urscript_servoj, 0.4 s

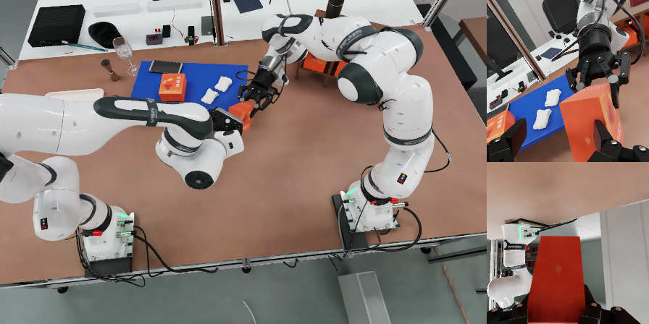R joints -130 -26 157 -108 69 77 41, 300 -63 274, -79 56 -25, -59 -81 3, 50. L joints -83 -7 -1 -136 80 123 -95, 247 9 341, 86 -23 -46, -42 -82 -39, 77. Camera -320 -10 1136, 43 -3 -90, -10 -99 -2
servoj([-2.2665, -0.4586, 2.7319, -1.8928, 1.2059, 1.3356, 0.7140]) # right
rq_move(113) # right
servoj([-1.4458, -0.1245, -0.0168, -2.3788, 1.3888, 2.1428, -1.6592]) # left
rq_move(33) # left

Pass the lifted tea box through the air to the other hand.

servoj([-2.2832, -0.4273, 2.7331, -1.9108, 1.1960, 1.3519, 0.7295]) # right
rq_move(226) # right
servoj([-1.4465, -0.1223, -0.0184, -2.3774, 1.3898, 2.1365, -1.6796]) # left
rq_move(32) # left
